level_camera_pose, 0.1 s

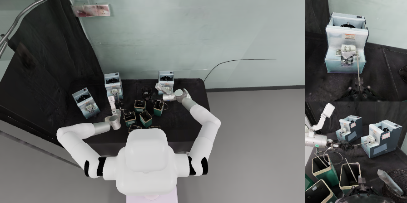R -27 1159 664, -92 37 12, 15 7 99, 0. L -256 1226 674, -6 43 90, 97 -17 15, 1. Camera 1319, 1 88 48, 100 -1 0
R493790416408537512515507599000 L436807419494543590597483515001

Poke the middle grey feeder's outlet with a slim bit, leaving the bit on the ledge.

L437806422495545589598483513000
